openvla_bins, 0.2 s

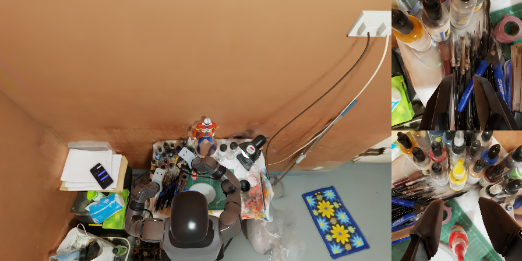R -55 163 1123, -52 5 85, 59 -70 40, 39. L -169 267 1136, 21 -1 98, 94 28 -20, 21. Camera 1197, 1 -49 -87

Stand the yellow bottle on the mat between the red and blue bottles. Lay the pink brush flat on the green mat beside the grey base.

116 127 140 126 125 119 136 122 136 141 116 119 123 57
